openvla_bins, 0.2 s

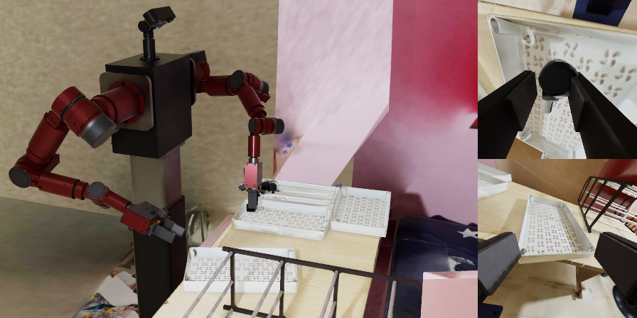R -188 221 1572, 88 45 -17, -22 6 -97, 78. L 50 158 1880, -2 100 4, 15 -4 99, 33. Camera 851, 0 -94 -34

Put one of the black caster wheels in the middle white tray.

128 128 128 128 128 128 254 128 131 130 128 128 128 86
